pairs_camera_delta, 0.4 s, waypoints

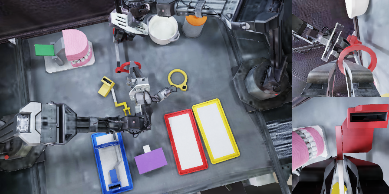R -112 -219 898, -58 31 75, 81 12 57, 9. L -47 -113 821, -14 -95 29, -18 31 93, 8. Camera 887, -1 -24 -97

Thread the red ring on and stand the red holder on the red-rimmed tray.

R: position x=+0 y=+0 z=+0 grip=-9 | L: position x=-1 y=-8 z=+3 rotation rx=-0.1 ry=+0.2 rz=+0.0 grip=-8
